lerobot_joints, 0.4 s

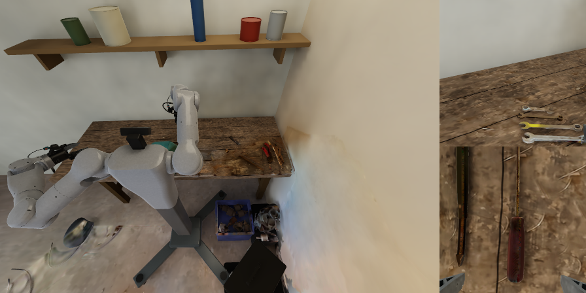R joints -150 92 111 -57 90 12 62, 522 -25 153, -1 20 -98, 100 4 0, 53. L joints 156 -46 -160 -91 -59 4 -72, 248 505 215, 84 -47 -26, -48 -88 3, 83. Camera -399 -332 942, 65 0 -76, -1 -100 -2
{"right_j1.pos": -150.4, "right_j2.pos": 92.3, "right_j3.pos": 110.8, "right_j4.pos": -56.9, "right_j5.pos": 90.2, "right_j6.pos": 12.0, "right_j7.pos": 62.0, "right_grip.pos": 65, "left_j1.pos": 155.8, "left_j2.pos": -46.4, "left_j3.pos": -160.2, "left_j4.pos": -90.7, "left_j5.pos": -59.2, "left_j6.pos": 3.8, "left_j7.pos": -72.2, "left_grip.pos": 100}

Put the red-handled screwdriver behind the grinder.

{"right_j1.pos": -146.8, "right_j2.pos": 91.8, "right_j3.pos": 111.2, "right_j4.pos": -56.4, "right_j5.pos": 90.4, "right_j6.pos": 12.3, "right_j7.pos": 65.6, "right_grip.pos": 73, "left_j1.pos": 155.8, "left_j2.pos": -46.4, "left_j3.pos": -160.2, "left_j4.pos": -90.7, "left_j5.pos": -59.2, "left_j6.pos": 3.8, "left_j7.pos": -72.2, "left_grip.pos": 100}
